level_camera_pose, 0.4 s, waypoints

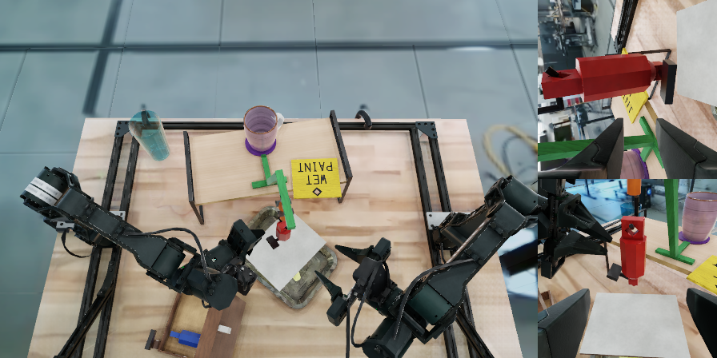R 114 793 187, -73 30 61, 65 2 76, 64. L -33 834 254, 72 37 59, -30 93 -22, 21. Camera 1072, -1 91 43, 100 1 0
R529698297427530561565502576064 L492708314572537559470593478021

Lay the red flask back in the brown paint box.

R529698297427530561564502576066 L492707312572537559470593478022
